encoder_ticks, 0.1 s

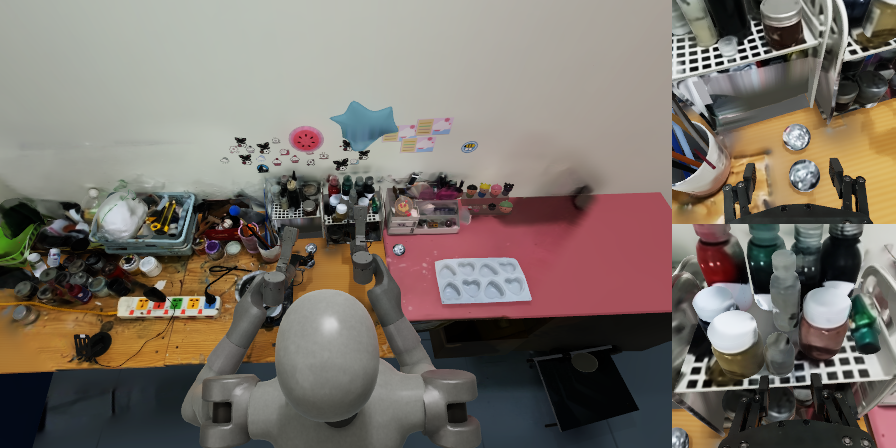R joints 22 1 -26 -94 28 44 -36, 609 -58 154, 90 5 -42, 5 -100 0, 38. L joints -15 28 28 -116 -60 54 42, 509 139 129, 79 -16 -59, -20 -98 0, 70. Camera -87 -15 1191, 56 2 -83, 0 -100 -3
2294,2059,1751,980,2363,2546,1642,38,1877,2369,2366,725,1367,2658,2521,70

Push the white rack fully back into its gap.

2335,2079,1730,1019,2412,2524,1623,40,1877,2369,2366,725,1367,2658,2521,70
